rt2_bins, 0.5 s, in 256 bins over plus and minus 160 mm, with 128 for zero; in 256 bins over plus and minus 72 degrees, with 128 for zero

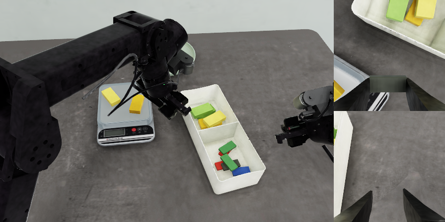R 291 -294 100, 67 12 -73, 18 -98 0, 36. L 371 -12 98, 12 -18 -98, -83 -56 1, 42. Camera -73 29 609, 65 -6 -76, -10 -100 0

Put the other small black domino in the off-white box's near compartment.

0 128 128 128 128 128 128 150 67 39 124 128 128 113 255
